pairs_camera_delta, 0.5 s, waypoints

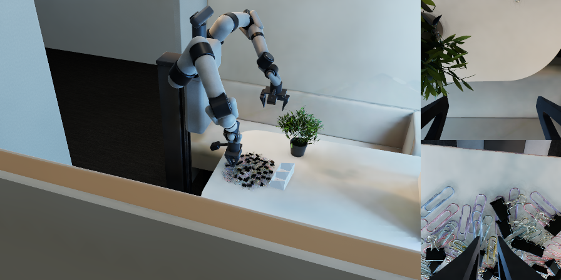R 109 115 1992, 1 82 57, 27 -55 79, 17. L 310 -163 2052, -1 81 59, -95 -19 24, 89. Base. Camera 1248, 0 -83 -56

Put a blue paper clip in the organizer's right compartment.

R: position x=-5 y=+14 z=-1 rotation rx=-1.0 ry=+0.1 rz=+0.8 grip=+1 | L: position x=+0 y=+0 z=+0 | base forward=+0 left=+0 turn_left=+0.0
